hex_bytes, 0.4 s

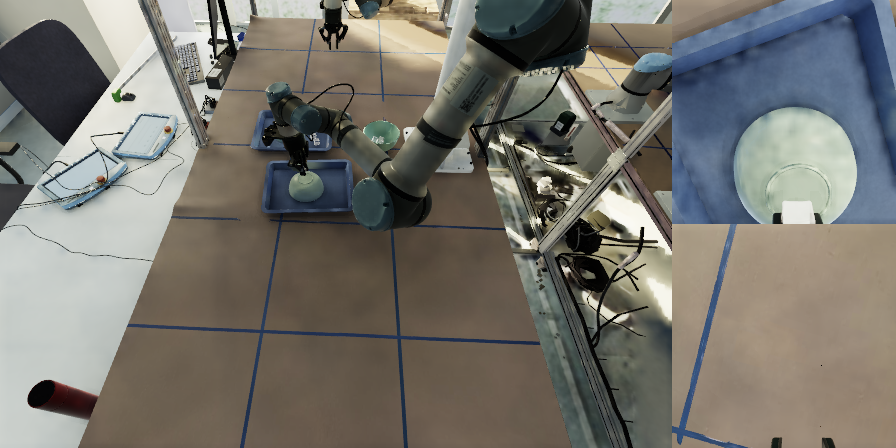R -13 822 1633, 0 100 0, 98 0 22, 30. L -118 892 890, 17 98 -5, 31 0 95, 22. Camera 999, 0 81 59, 100 0 0

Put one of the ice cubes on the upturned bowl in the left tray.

800800800800800800A8C81180687D800800800FF9
